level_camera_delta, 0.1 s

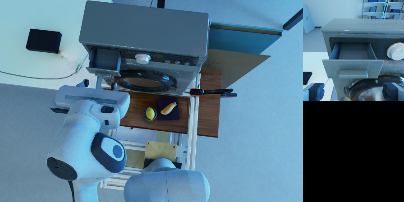R -158 629 169, 11 57 81, 99 -1 -12, 73. Camera 1081, 0 98 19, 100 0 0

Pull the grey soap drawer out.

R500494500498500501501
